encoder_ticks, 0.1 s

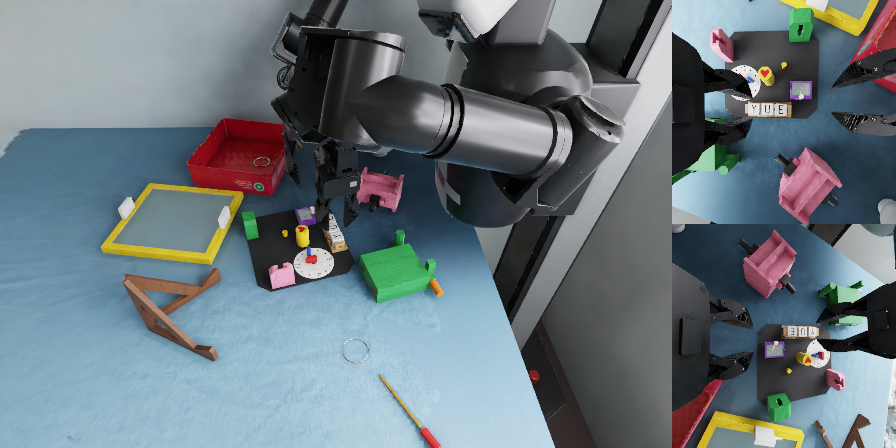R joints -134 -39 158 -113 -58 1 37, 375 -153 67, -12 39 -91, 96 29 0, 44. L joints 64 165 62 -110 133 56 26, 306 5 67, 2 -7 -100, -95 -30 0, 37. Camera 315 703 724, -1 -73 -68, -100 1 0
521,1603,3850,761,1393,2057,2470,44,2773,3926,2755,795,3565,2689,2346,37

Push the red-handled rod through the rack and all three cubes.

521,1603,3850,761,1393,2057,2470,44,2776,3921,2763,794,3566,2699,2352,37
